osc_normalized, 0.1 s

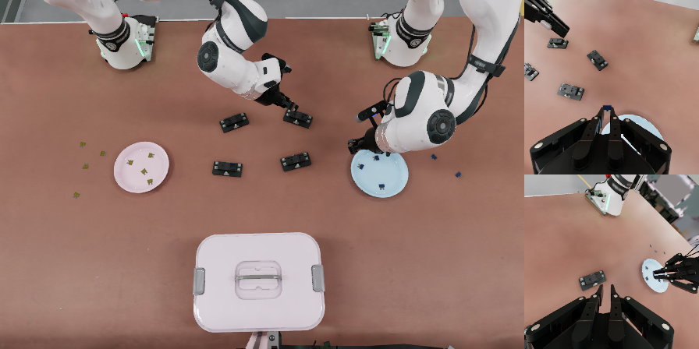R 316 95 147, -12 60 -79, 68 63 38, 18. L 428 287 110, -33 -27 -91, -51 86 -7, 16. Camera 869 28 1034, -35 -3 -94, -1 100 -2

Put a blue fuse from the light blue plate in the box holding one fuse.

[0.000, 0.000, 0.000, 0.000, 0.000, 0.000, 0.59, -0.038, -0.071, 0.010, -0.031, 0.052, 0.025, 1.00]
